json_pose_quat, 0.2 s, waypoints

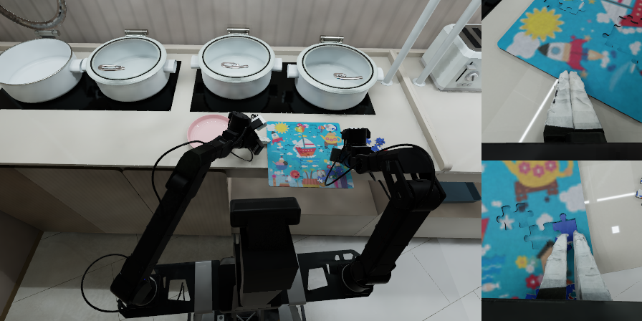R 399 -367 23, 62 -18 -76, -28 -96 0, 10. L 490 -102 14, 36 -79 -50, -91 -41 -1, 0. Camera -113 44 809, 54 -4 -84, -6 -100 0
{"right": {"position": [0.399, -0.367, 0.023], "rotation": [0.050, 0.930, -0.131, 0.339], "gripper": 0.010}, "left": {"position": [0.490, -0.102, 0.014], "rotation": [0.268, 0.726, -0.472, 0.422], "gripper": 0.000}}

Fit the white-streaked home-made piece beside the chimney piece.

{"right": {"position": [0.409, -0.400, 0.047], "rotation": [0.060, 0.921, -0.159, 0.350], "gripper": 0.033}, "left": {"rotation": [0.268, 0.726, -0.472, 0.423]}}
